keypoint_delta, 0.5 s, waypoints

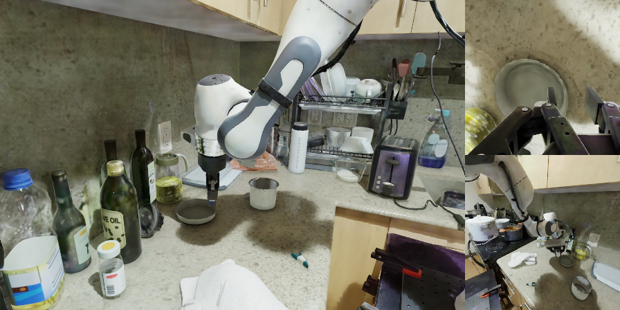R -50 365 720, -3 96 28, 7 28 -96, 37. Camera 471, 1 31 95, 100 -2 0

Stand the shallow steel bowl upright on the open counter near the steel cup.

R449547488503492515502500508
